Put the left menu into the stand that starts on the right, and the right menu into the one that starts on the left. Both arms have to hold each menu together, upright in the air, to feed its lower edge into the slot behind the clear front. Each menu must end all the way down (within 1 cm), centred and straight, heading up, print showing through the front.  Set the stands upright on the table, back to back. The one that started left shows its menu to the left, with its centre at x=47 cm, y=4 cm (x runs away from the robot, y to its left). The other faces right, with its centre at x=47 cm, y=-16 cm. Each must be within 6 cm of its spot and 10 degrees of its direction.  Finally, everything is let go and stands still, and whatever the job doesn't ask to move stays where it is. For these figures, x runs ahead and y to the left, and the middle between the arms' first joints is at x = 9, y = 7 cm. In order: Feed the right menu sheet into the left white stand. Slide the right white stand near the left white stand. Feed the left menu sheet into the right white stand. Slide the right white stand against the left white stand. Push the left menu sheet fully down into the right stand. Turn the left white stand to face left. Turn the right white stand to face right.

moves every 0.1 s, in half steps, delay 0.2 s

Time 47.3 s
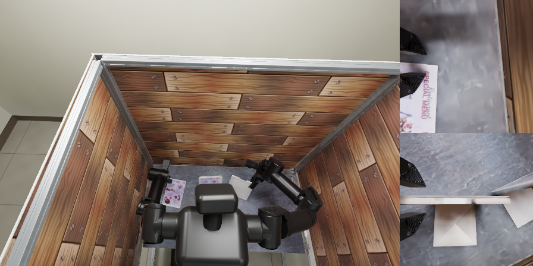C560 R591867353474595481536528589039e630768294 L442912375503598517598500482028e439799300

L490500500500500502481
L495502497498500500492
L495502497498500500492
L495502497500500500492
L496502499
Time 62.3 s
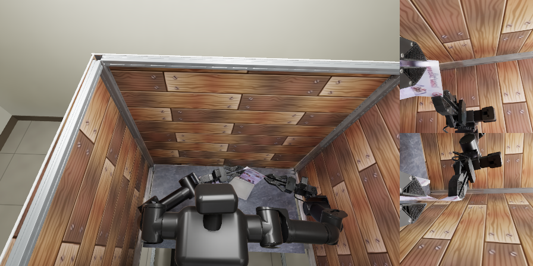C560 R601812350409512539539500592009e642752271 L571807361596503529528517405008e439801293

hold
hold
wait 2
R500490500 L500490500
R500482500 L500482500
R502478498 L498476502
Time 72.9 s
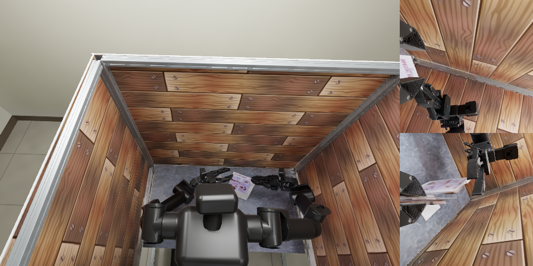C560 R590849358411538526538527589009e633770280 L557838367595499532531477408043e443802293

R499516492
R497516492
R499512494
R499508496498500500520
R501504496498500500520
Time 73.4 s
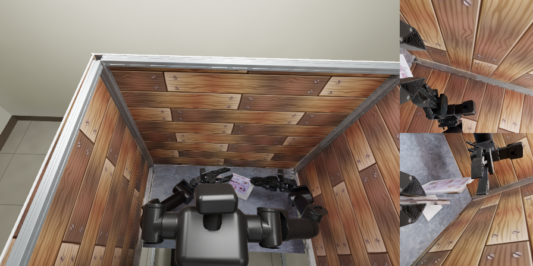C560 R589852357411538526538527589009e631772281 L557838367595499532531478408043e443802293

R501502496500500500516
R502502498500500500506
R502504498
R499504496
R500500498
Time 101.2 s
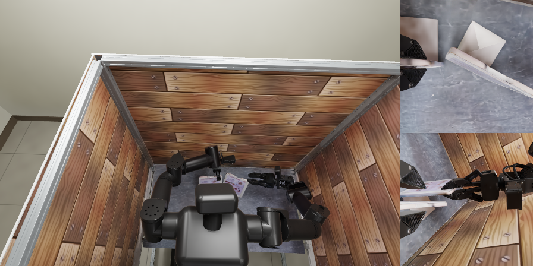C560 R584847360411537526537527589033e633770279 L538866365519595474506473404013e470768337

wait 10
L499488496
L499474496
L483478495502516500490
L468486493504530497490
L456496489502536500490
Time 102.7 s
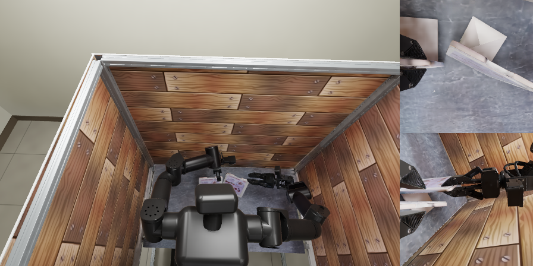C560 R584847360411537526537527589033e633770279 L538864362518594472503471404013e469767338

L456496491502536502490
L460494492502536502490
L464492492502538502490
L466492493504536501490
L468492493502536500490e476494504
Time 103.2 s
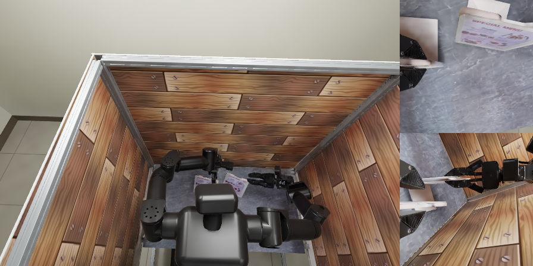C560 R584847360411537526537527589033e633770279 L529864357509594467471471409013e461764341

L471492495502536500490e480496501
L476496492502534500490
L479496493500538500490
L480494499502538500490
L482494503504536501490
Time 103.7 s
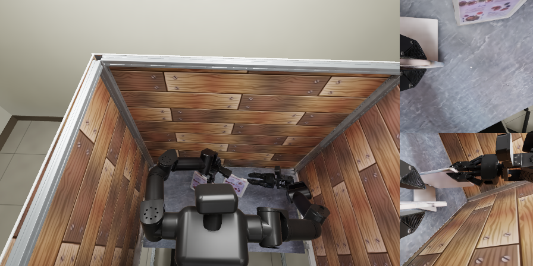C560 R584847360411537526537527589033e633770279 L522863353498594467442472424013e456761342

L486494500502536500490
L492494501502536500490e502504498
L492494503502536502490e506508497
L501498496500534498490
L502498500500536500490
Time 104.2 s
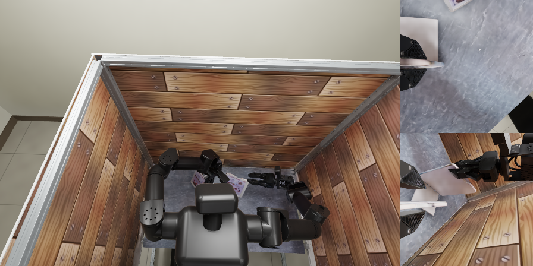C560 R584847360411537526537527589033e633770279 L518863351486594470419472448013e457760343

L501498506502536500490
L506496509504536499490
L506498509502536500490e521510494
L510498511502538500490e525516492
L515502504500536498490
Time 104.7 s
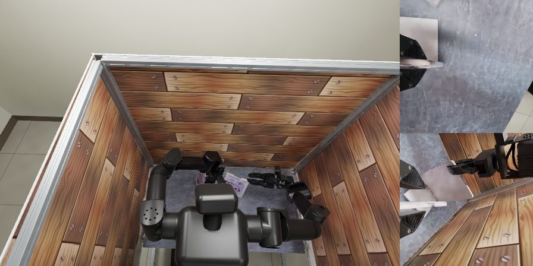C560 R584847360411537526537527589033e633770279 L518863350477594476406472479013e461760343

L517502503500536500490
L511506508502520500490
L508510509e507520491
L501512506e500524488
L504512497
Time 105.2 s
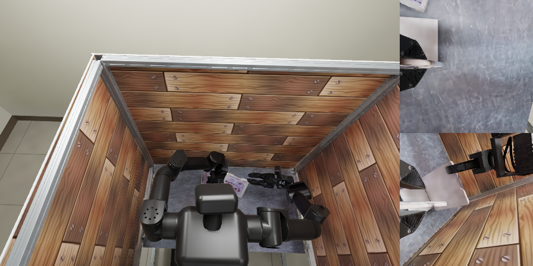C560 R584847360411537526537527589033e633770279 L520864351472595483404472504013e468762341

L500508502
L501504506502500500527
L501502504502500500527
L501500504502500500522
L503498504500500500508
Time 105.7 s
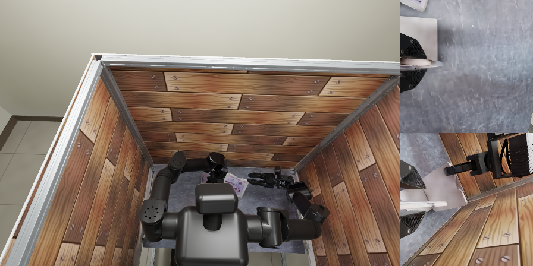C560 R584847360411537526537527589033e633770279 L520867351472595483404472504024e468765339

L501498504
L503498504
hold
hold
hold
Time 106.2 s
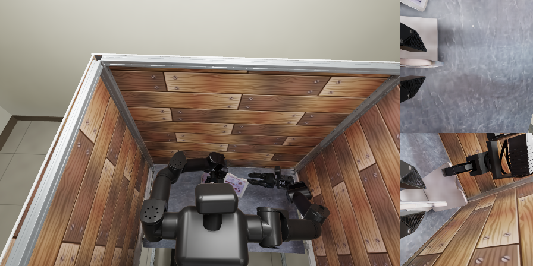C560 R584847360411537526537527589033e633770280 L520867351472594483404472504039e468765340

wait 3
R476508514494496489505 L505484503
R450516526486490478505 L507466507
R454500526493490485500 L507470507
R454496528495492481506 L506470509
R447512523487490470505 L507462507
R438496528489486471508 L503454516501496496500e475488508
R446496527491488471506 L494458523501494494500e463488510
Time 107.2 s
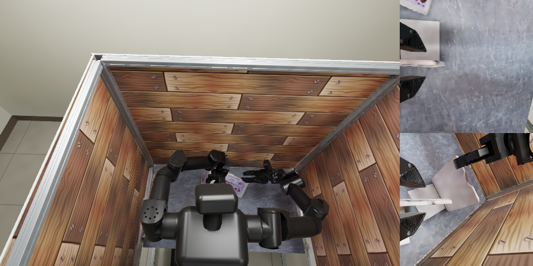C560 R574852364419556516538530588039e634767284 L522860352472594483404472505039e468762341

R465494520495492483500 L491476518501496496500
R476490514498494490506 L486486516501496494500
R489500506496496488505 L483488517501496492500
R483498507496496490500 L478488524501494492500
R485498507499496492500 L483490519501494492500
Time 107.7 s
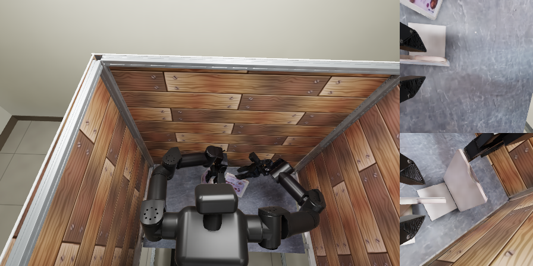C560 R566853368431572505537530588047e632765292 L521852356477596483403477502039e462760343

R487498506499496494500 L484492515499496494500
R490498504499496494500 L487494510499498496500
R490498504499496494500 L490494512501496496500
R490498504 L489494510
R488500504493494485500 L493496507
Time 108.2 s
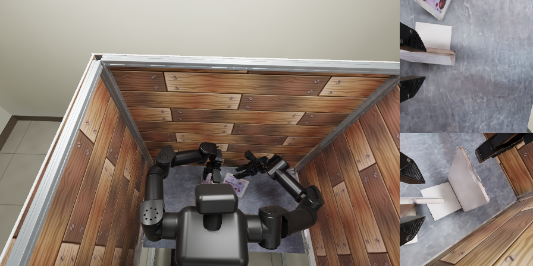C560 R564853369436577502537529588049e631765296 L517850360483597482402482498039e455758344

R490504502489488471500
R481490509497490484500
R487490508
hold
hold
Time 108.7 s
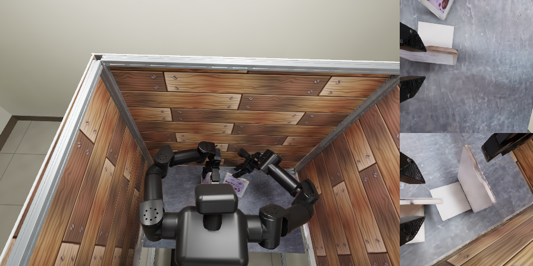C560 R562853370447584495536528589049e627766302 L516849361484597483401483497039e454758344

hold
R486522500500500500495
R475538498500500500495
R472542492
R481536493
R483528495
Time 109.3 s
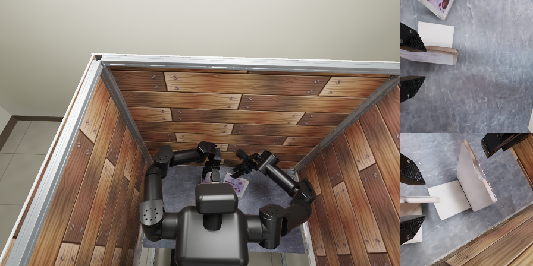C560 R559858370447585496536528589046e626768303 L516849361484597483401483497039e454758344

R489516496
R491514495500498500485
R493516497500498500485
R489518496498500500488
R491516497498500500495
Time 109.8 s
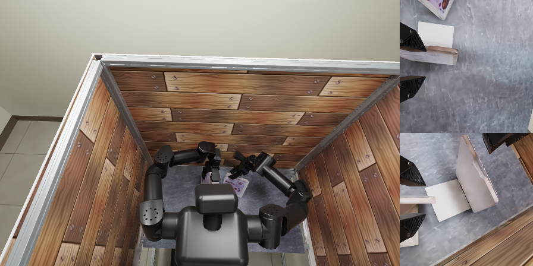C560 R556863369447585495536527589038e623770304 L516849361484597483401483497039e454758344

R491514497
R491514495
R491512495
R495508497500500500470
R500504498500500498470
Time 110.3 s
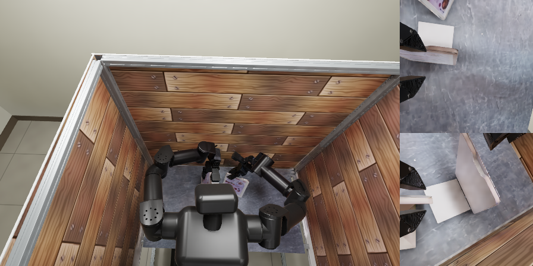C560 R554866369447584495536528589031e621772305 L516849361484597483401483497039e454758344

R500502498500500500479
R500502498500500500487
R500502498500500500487
R500502500500500500487
hold
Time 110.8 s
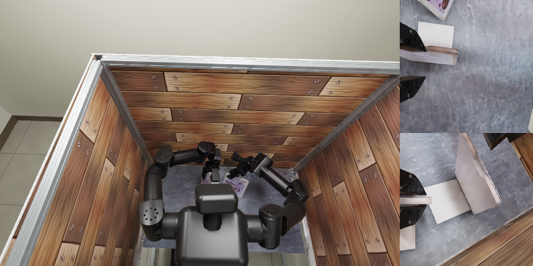C560 R554866369447584495536528589014e621772305 L516849361484597483401483497039e454758344

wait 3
R500490498
R500476498
R511478490500484500490
R518486489502468502490
R524494486502464500490
R524496484500464500490
R520494489500466500490
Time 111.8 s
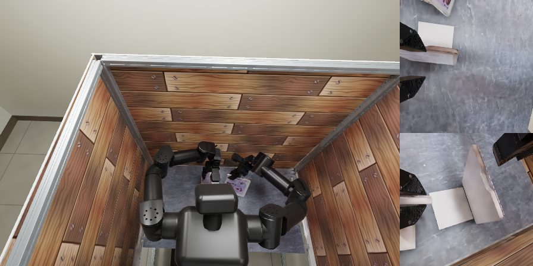C560 R556864365448585487522528593013e622770306 L516849361484597483401483497039e454758344

R519494491500466500490
R515492490500464500490
R515494491502464500490
R511494494502464502490
R511492494500464502490
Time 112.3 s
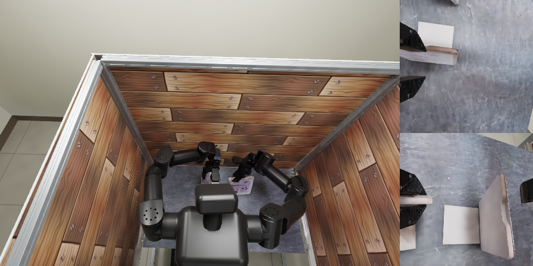C560 R562864360456585470490529595013e620769310 L516849361484597483401483497039e454758344

R511492494500464500490
R511492494500464500490
R510492496500464502490
R512494498502464502490
R512494496502464500490
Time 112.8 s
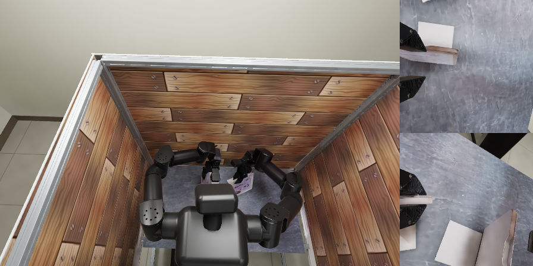C560 R566864356468584456458529586014e615769315 L516849361484597483401483497039e454758344

R510492496500464500490
R508492497500464500490
R508492499502464500490
R510492496502464500490
R510494498500464502490
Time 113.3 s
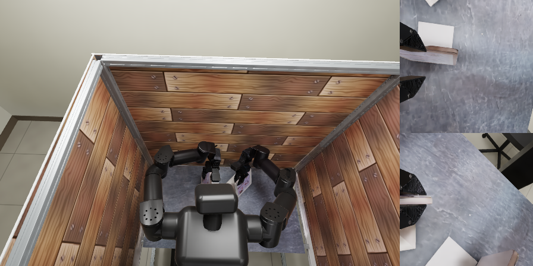C560 R569864354485584449432529567014e608769321 L516849361484597483401483497039e454758344

R510494498500464502490
R510494498502466500490
R510494496502464500490
R512494496500464500490e474482525
R512494496500464500490e476480526
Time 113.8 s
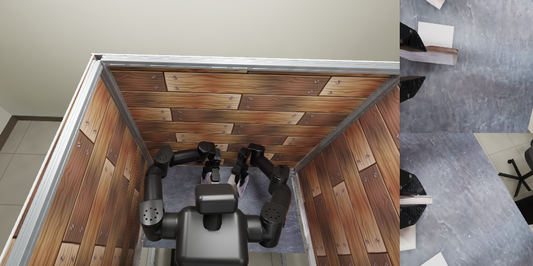C560 R572864351502585447413528541014e601769325 L516849361484597483401483497039e454758344

R518494499502462498490
R515496495502462500490
R511498494500466500490
R504496499500480500490
R499500504502494500490e492486511
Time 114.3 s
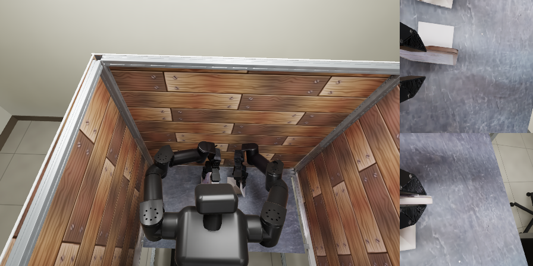C560 R576864348520584450405528510014e596767329 L516849361484597483401483497039e454758344

R501506506e490486512
R503506508
R501502506
R499502504
R498506502
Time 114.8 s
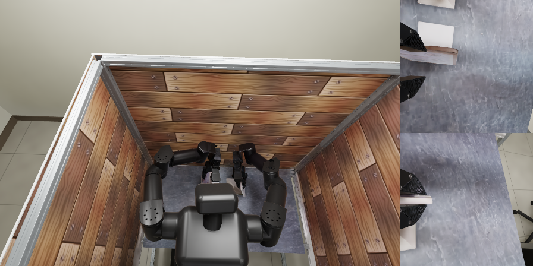C560 R576866348523584452404528504014e594766330 L516849361484597483401483497039e454758344

R498504502500498502527
R498502500500500500527
R500500500498500500523
R498498500500500500509
hold
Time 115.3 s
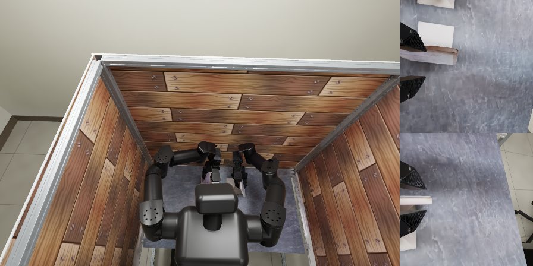C560 R577867348523585452404528504034e592767331 L516849361484597483401483497039e454758344

hold
R503498504
R501498504
hold
hold
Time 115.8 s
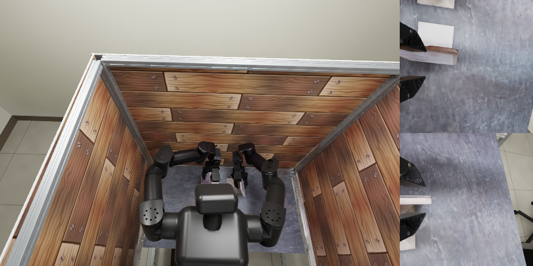C560 R577867348523585452404528504039e592767331 L516849361484597483401483497039e453757344

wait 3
R494476511 L500474500497498492500
R489454522 L500448498495496485500
R491444530 L497436505497496482500
R491444530 L498438502495496483500
R521452519500490500500 L498442502495496483500
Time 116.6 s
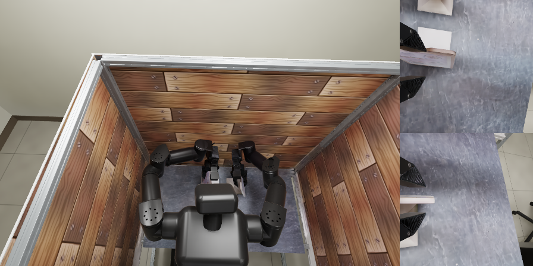C560 R575861351523584451404529504039e593764332 L517843360491598480401490496039e448755344

R552460508500482498500e518458513 L498446502497496484500
R553474500499486496500e516458514 L496460503498498490500
R561470502499482494500 L498480502
R565466500497480496500 L500496500
R555472501499484496500
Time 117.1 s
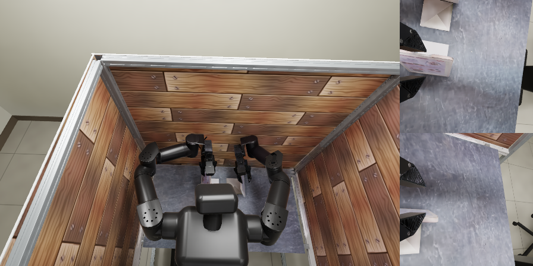C560 R582850353529584454405529493039e597756334 L517830360504597477400502494039e439751343

R553472501499484496500e515462506
R553470500497482496500e513456508
R558468505499484494500
R531484501499492496500
R524488498500494498500
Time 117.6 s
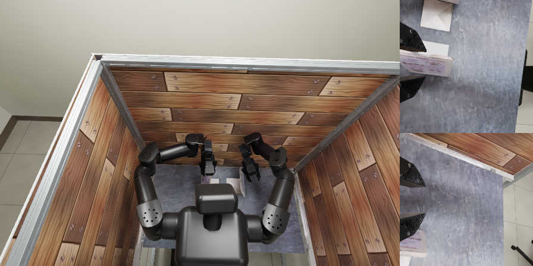C560 R596843353539582458408532477039e601748335 L517830360504597477400502494039e439751344

R526486498500492498500e509474503 Le501488504
R528486499500494498500e507472503 Le501488504
R525484502500492498500 L499498504
R516490499500494498500
R514492500
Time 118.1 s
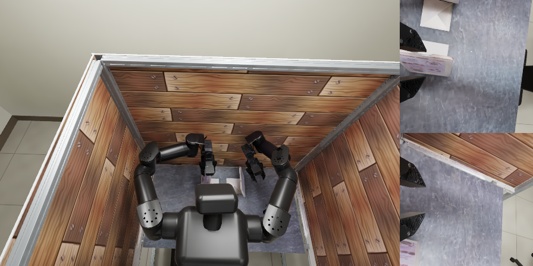C560 R602839353543581460410534471039e603744335 L516830360504597476400502494039e439750344

R516492499500496500500
R518492499
R512494500500496500500
R508496501e497488505
Re495488505
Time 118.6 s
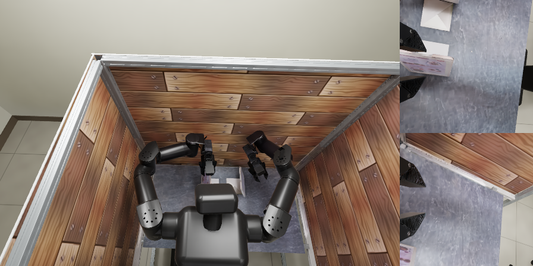C560 R606837353546580462412534467039e605742335 L516830360504597477400502494039e439750344

R504496501
hold
hold
hold
hold
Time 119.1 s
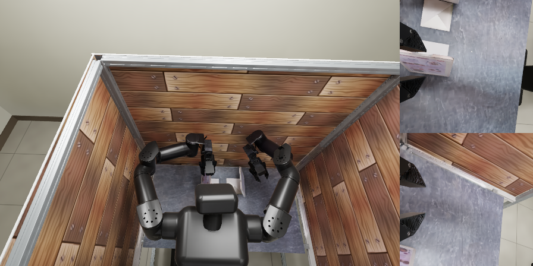C560 R606836353546581462412534466039e604740335 L516830360504597476400502494039e439750344

hold
hold
hold
hold
hold
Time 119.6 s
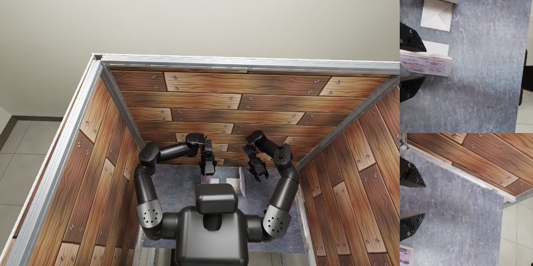C560 R606837353546581462412534466039e604740335 L516830360504597476400502494039e439750344

hold
hold
hold
hold
hold
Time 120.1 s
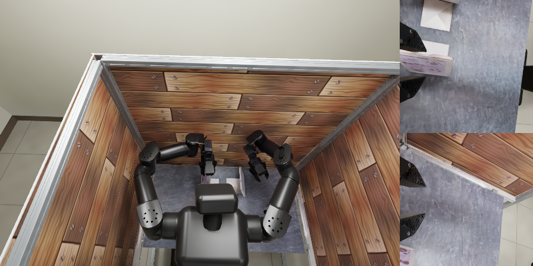C560 R607837353546581462412534466039e605740335 L516830360504597476400502494039e439750344

done
